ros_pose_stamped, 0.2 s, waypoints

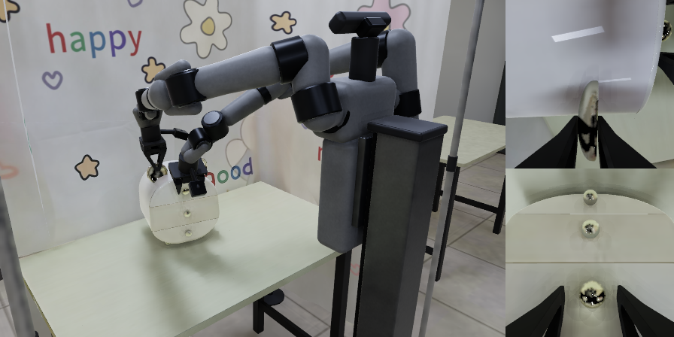R 443 207 198, 40 -11 -91, 24 97 -1, 44. L 531 253 257, -1 -8 -100, -95 30 -1, 16. Camera -587 808 694, 72 -61 -34, -64 -76 0
right_pose: {position: {x: 0.4425, y: 0.2075, z: 0.1980}, orientation: {x: 0.119, y: 0.971, z: -0.029, w: 0.207}}
right_gripper: {position: 0.0437}
left_pose: {position: {x: 0.5312, y: 0.2532, z: 0.2567}, orientation: {x: 0.589, y: -0.807, z: 0.030, w: 0.029}}
left_gripper: {position: 0.0162}

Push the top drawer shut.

right_pose: {position: {x: 0.4445, y: 0.2076, z: 0.1999}, orientation: {x: 0.119, y: 0.969, z: -0.023, w: 0.217}}
right_gripper: {position: 0.0439}
left_gripper: {position: 0.0066}
